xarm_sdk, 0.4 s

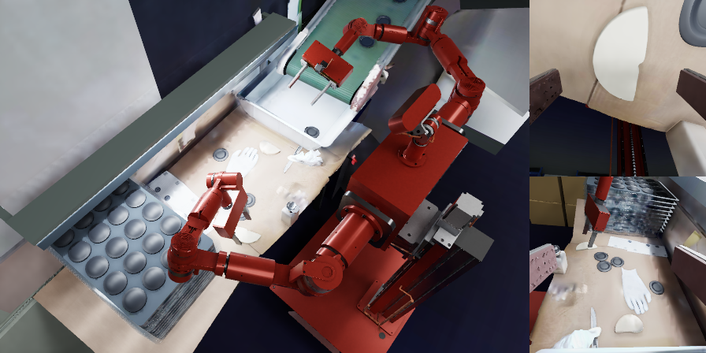R 433 -109 354, 5 91 -41, 99 1 16, 94. L 336 306 56, -25 -11 -96, 41 -91 0, 94. Camera -89 661 1281, 36 -40 -85, -74 -67 0
right.set_servo_cartesian([433.4, -108.9, 354.5, 159.2, -63.8, 109.5])
right.set_gripper_position(850)
left.set_servo_cartesian([335.6, 306.3, 56.1, -180.0, 15.7, 24.0])
left.set_gripper_position(850)

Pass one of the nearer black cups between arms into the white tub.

right.set_servo_cartesian([433.3, -109.1, 354.2, 159.2, -63.8, 109.5])
left.set_servo_cartesian([337.5, 305.7, 58.6, -180.2, 15.5, 23.3])
left.set_gripper_position(849)
